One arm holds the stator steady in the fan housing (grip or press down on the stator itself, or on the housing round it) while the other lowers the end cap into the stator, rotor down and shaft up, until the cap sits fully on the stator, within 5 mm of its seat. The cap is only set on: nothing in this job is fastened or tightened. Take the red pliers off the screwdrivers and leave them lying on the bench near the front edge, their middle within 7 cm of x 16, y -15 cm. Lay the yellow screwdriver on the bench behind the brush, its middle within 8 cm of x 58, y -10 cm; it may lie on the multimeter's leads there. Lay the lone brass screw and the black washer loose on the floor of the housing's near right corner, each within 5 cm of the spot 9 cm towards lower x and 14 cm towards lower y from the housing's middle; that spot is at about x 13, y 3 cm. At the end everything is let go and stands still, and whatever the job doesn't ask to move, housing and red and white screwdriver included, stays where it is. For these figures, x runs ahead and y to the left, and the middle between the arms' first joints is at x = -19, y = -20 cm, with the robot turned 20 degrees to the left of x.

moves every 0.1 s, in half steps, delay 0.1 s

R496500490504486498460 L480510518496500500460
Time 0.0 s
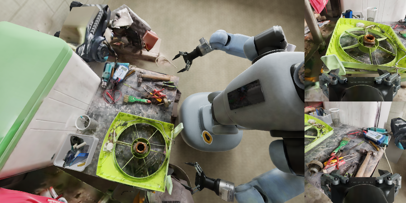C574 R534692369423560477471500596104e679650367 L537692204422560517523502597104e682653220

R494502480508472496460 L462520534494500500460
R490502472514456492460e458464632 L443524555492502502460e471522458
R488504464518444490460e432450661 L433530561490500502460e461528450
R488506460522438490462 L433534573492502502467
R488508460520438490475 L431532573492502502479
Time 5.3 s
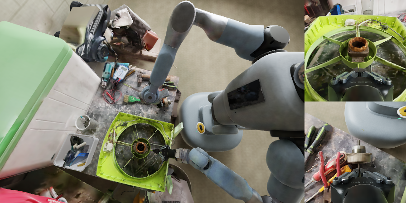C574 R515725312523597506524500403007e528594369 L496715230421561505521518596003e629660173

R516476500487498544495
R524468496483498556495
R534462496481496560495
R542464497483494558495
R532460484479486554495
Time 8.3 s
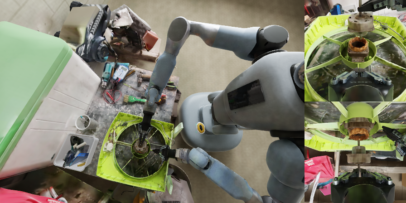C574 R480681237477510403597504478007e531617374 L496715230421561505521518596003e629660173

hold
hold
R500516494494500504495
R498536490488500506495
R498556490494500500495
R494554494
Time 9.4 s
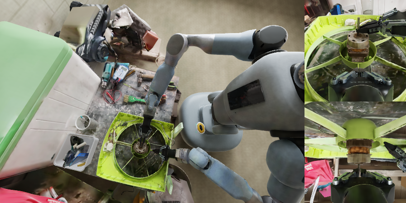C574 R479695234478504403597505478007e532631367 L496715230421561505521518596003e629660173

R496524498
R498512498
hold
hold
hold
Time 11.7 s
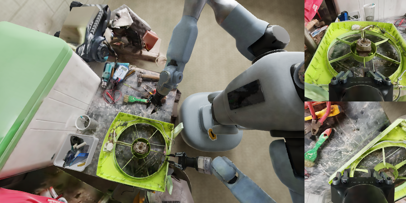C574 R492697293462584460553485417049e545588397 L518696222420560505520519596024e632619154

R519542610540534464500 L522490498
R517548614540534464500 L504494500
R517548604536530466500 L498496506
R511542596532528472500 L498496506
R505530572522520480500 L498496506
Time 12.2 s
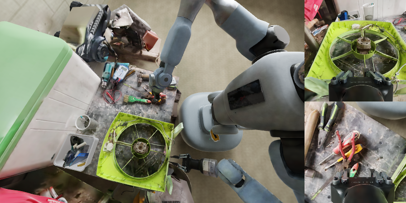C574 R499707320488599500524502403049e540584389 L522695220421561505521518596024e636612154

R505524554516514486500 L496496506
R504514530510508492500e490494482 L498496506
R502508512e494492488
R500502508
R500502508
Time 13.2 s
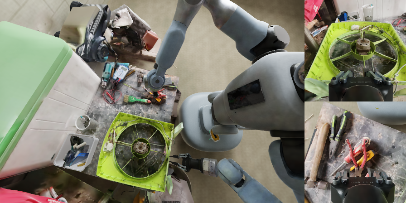C574 R500711328497599510516510402049e537584384 L521694221421561506521518596024e635612154

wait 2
R498522504500504500500
R496544506500506500500
R500560506500506500500
R500560502
R502552500
R504542500
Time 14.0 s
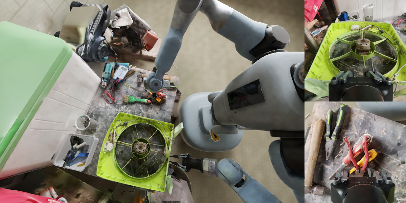C574 R499722329497599510512510401049e535589383 L521694221421561506521518596024e635612154

R502524500500502498460
R502510500500500498460
R500502500500500500462
R502502500500500500462
R502502498500500500462
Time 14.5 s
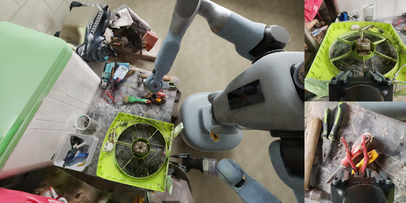C574 R499726329498599510512510401040e534592382 L521694221421561506521518596024e635612154

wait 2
R502474500
R502446500
R502420480502500504490
R509410458504500506490
R531446414510498508490
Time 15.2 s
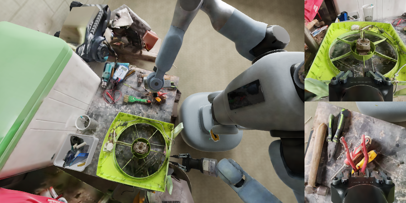C574 R502714327497599513510513401040e533587378 L521694221421561506521518596024e635612154

R543486389516496512490
R555520387514494508490
R547534405514498506490
R523552448508500504490
R504566478e488572484
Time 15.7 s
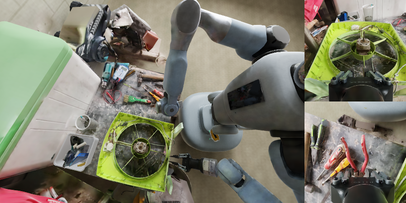C574 R512718303489597524511525404040e526589358 L521694221421561506521518596024e635612154

R496558506e494570510
R504544500
R498518496500500500514
R496504496500500500510
R498498498500500500507e502514512
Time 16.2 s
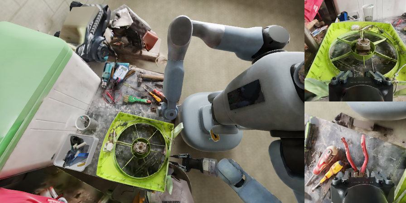C574 R511727304489596525510526404044e525599356 L521694221421561506521518596024e635612154

Re502514512
hold
hold
hold
hold
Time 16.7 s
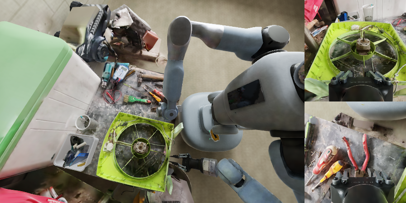C574 R511727304489596525510526404048e525600357 L521694221421561506521518596024e635612154

hold
R498472500498506500483
R500446500496512500483
R484440526488536502489
R475450556480556502500
R467468578478564502500
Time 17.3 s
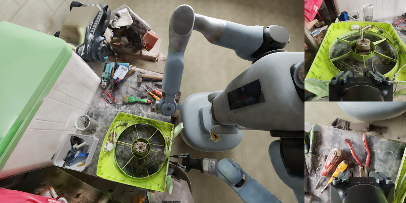C574 R509717310495598519485518403033e529596369 L521694221421561506521518596024e635612154

R469482574476564502500
R471494570480560502500
R475502564482556502500
R483506544486540500500
R488506534490528500500
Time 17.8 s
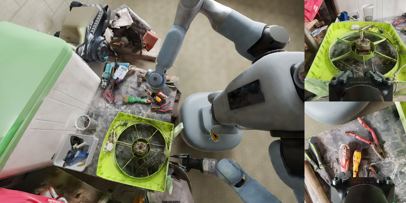C574 R503715326499600504442503419033e540596392 L521694221421561506521518596024e635612154

R492502512494514500500
R498502506
hold
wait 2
R502524496
R504546496
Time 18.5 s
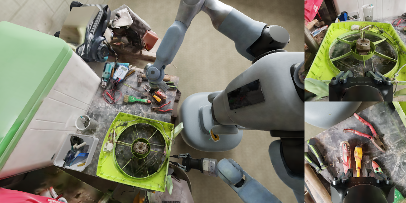C574 R502716328499600500434500425033e543598397 L521694221421561506521518596024e635612154

R506558500
R504560502
R502550502
R502542504
R500524504502502500468
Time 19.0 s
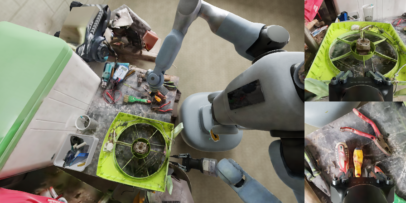C574 R502729327499600500434499424033e540604394 L521694221421561506521518596024e635612154

R502510504502502500468
R500502502500500500480
R500500502500500500480
R500500502500500500480
hold
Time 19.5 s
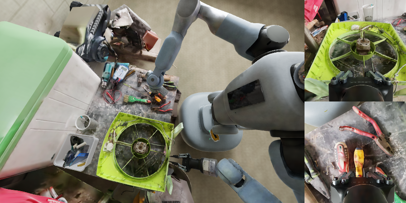C574 R503731328499600500434500425021e540605393 L521694221421561506521518596024e635612154

R500474502
R500446502
R472426496498506504490
R446418489496512508490
R406450489494522512490
R376484488492528514490
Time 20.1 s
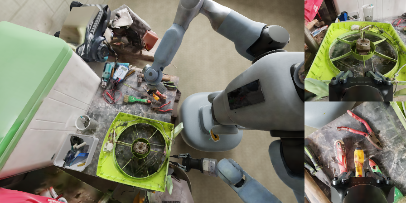C574 R496717327497600499429497429021e541600394 L521694221421561506521518596024e635612154

R366502490492532514490
R366502490492532514490
R366500490492532514490
R366500490492532514490
R366500492492532516490
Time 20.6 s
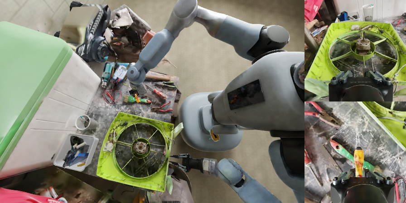C574 R460717323482598494413481454021e534606382 L521694221421561506521518596024e635612154

R366502492492534516490
R372508494494532512490e469526420
R378512495494530512490e471530406
R412536503498520510490
R450562509498510504490
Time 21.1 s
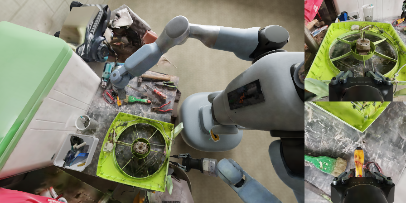C574 R432719319470595494408470476021e528613366 L521694221421561506521518596024e635612154

R480560508
R490544506
R494518502500502500514
R498506498500500500511
R500500498500500500508
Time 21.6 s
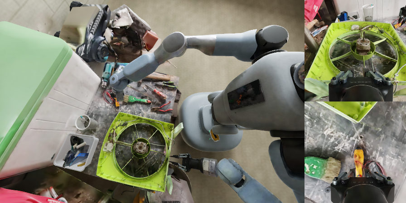C574 R427730320469595494407469479030e527621357 L521694221421561506521518596024e635612154

hold
hold
hold
R512474504500502498495
R524446510500506496495
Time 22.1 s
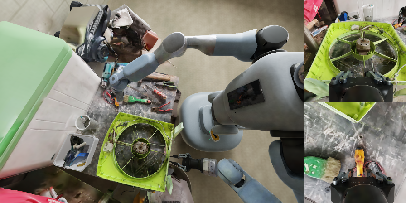C574 R428730320470595494407469480030e527621358 L521694221421561506521518596024e635612154

R542430535498528482500
R559434553496548470500
R557458561498552470500
R553480565498552470500
R539496548498540476500
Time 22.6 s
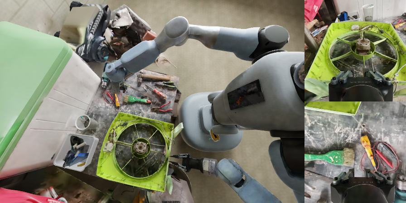C574 R442717332490600500401491514026e527612366 L521694221421561506521518596024e635612154

R522500538500528486500e496492492
R512504516500512494500e498490494
R500500512
R496496502
R498496502
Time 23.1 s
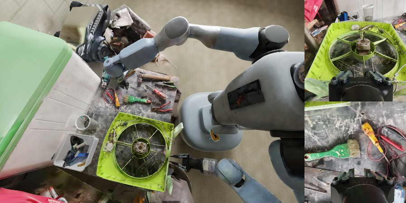C574 R447718338500600501404500530026e527611366 L521694221421561506521518596024e635612154

R498496502
hold
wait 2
R498518498
R496538496
R502554496
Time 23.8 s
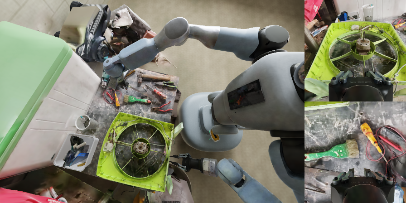C574 R446719338499600501404499529026e527612365 L521694221421561506521518596024e635612154

R502558498
R500548500
R502536500
R500522502
R500514500e498504482
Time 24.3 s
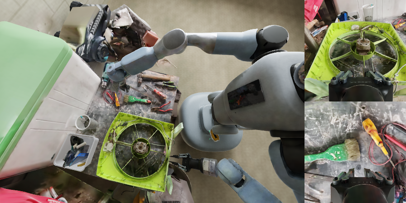C574 R446730338500600501404499529026e527619359 L521694221421561506521518596024e635612154

R500510496e496500484
R498506506
R500504504502502500474
R502504502500502498475
R502504498500500498485
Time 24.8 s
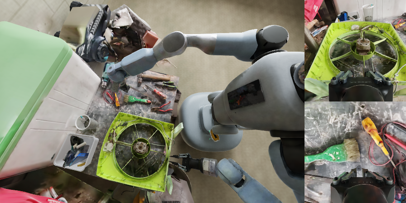C574 R446732337500600501405500530013e527620357 L521694221421561506521518596024e635612154

R502504500500500500488
R502500500500500500488
R504496500500500500488
R502496500
hold
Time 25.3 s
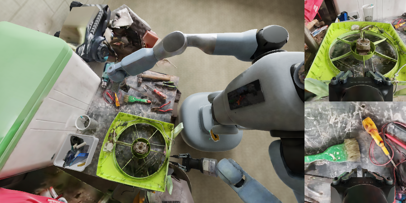C574 R446732338500600501405500530013e527620358 L521694221421561506521518596024e635612154

hold
hold
hold
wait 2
R500472498
R502444498
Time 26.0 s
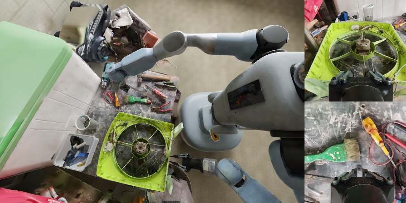C574 R447731338500600501405500530013e527618359 L521694221421561506521518596024e635612154

R524428472500490500490
R553432445500478500490
R585456407498466498490
R605476393498460498490
R615486387500458498490e504446508
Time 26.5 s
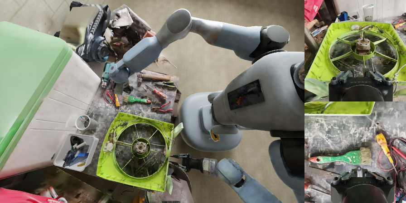C574 R457716326499600501401499515013e528604369 L521694221421561506521518596024e635612154

R613484389500458498490e498444490
R611484397502458498490
R611484397500460498490
R611486397500460500490
R609486395500460500490e491462450
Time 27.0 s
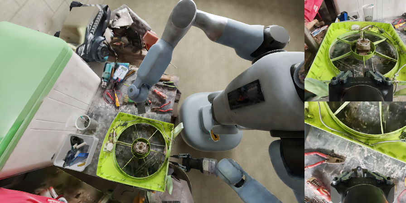C574 R484712299499600501402500480013e527594366 L521694221421561506521518596024e635612154

R611490393500460498490e491462434
R607492401500460500490
R607500403500462500490
R607502399500460500490
R591524413500466500490
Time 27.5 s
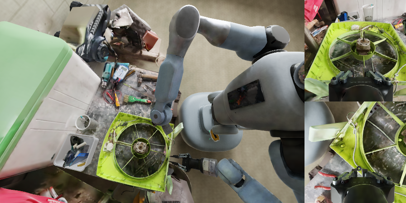C574 R511710273499600501415500447013e525589350 L521694221421561506521518596024e635612154

R571544433500474500490e495534434
R540564468500488498490e494558466
R514574492
R500560502
R502546504
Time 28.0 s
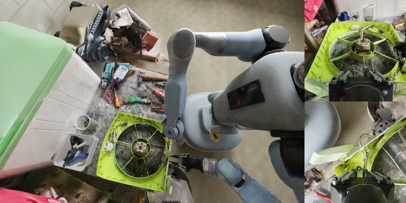C574 R522722261499600500424499435013e524599339 L521694221421561506521518596024e635612154

R502524502500502500514
R502510502500500500514
R502502500500500500511
hold
hold
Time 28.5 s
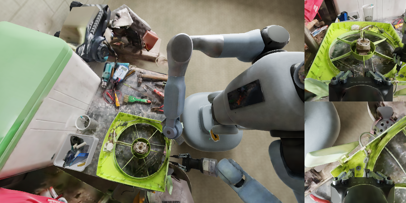C574 R522726261499600500424499435025e524603339 L521694221421561506521518596024e635612154

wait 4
R500476500
R500450500
R496422500
R498410504
R498428540502494498488
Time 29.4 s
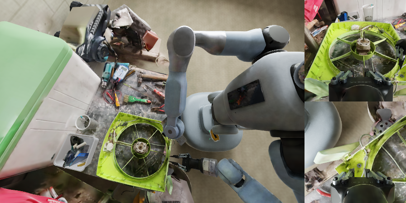C574 R523715262500600500424500435026e524597342 L521694221421561506521518596024e635612154

R497452578506490498488
R497478612508488498491
R503488620508484496500
R502498628510486496500
R502500626508486496500
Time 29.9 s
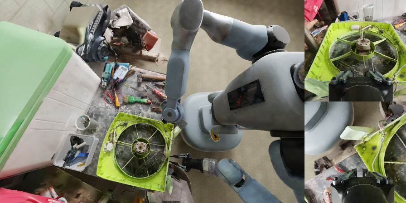C574 R522706288502600506432506427014e528583359 L521694221421561506521518596024e635612154

R504506626508486496500
R502510624510488496500
R504516624510488496500
R502520624508486496500
R505526622508486494500
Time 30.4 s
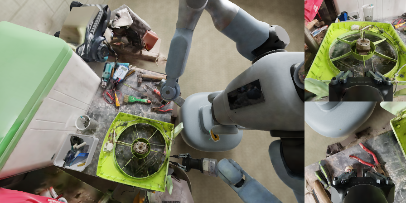C574 R522709316504599513441512420014e534578375 L521694221421561506521518596024e635612154

R503528620508488496500
R503526606506490496500
R503524594506492496500
R499516568504494498500
R499512548504496498500e514506524
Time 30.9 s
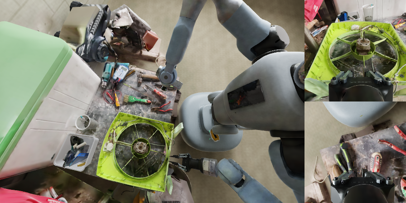C574 R523716343506598519451519415014e540577387 L521694221421561506521518596024e635612154

R496504524e508506514
R500502508
hold
hold
R512526496500510502500
R526550488500518504500
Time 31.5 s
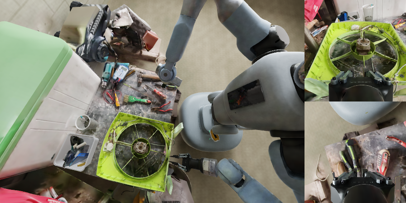C574 R523718347505598520449520416014e541579390 L521694221421561506521518596024e635612154

R526558492500512502500
R514554496
R504536506
R504520514
R502514510
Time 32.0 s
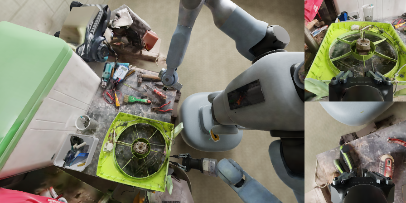C574 R526729347505598520445519419014e538586388 L521694221421561506521518596024e635612154

R502516506
R502512504
R500510504
R500506502502500500487
R500502502502500500487
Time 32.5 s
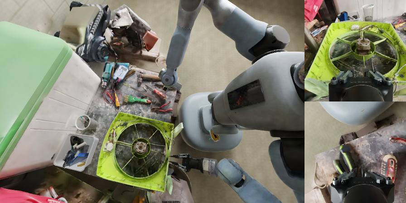C574 R527731347505598520445519419007e538588388 L521694221421561506521518596024e635612154

R502502502500500500494
hold
R500496498
R498492494
R498494496
R498496496
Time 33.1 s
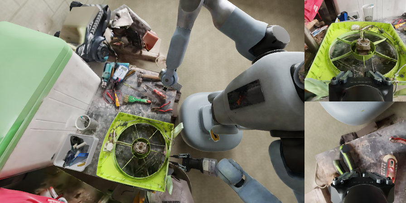C574 R527731347505598520444520419005e538587388 L521694221421561506521518596024e635612154

R498498496
R498498496
R498498496
R498498498
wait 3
R500474498
R500448498
R494432470498502500496
R495428446496506502496
R489446404494508504496
